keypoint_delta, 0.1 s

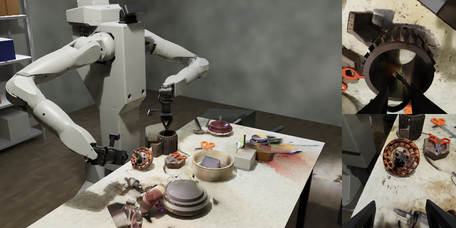R -235 748 1470, 34 43 83, 93 -1 -38, 60. L -26 754 1849, 0 100 0, -1 0 100, 26. Camera 908, 0 34 94, 100 0 0

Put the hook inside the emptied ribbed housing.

R500500500496500502504500498 L506529499500500471499500524
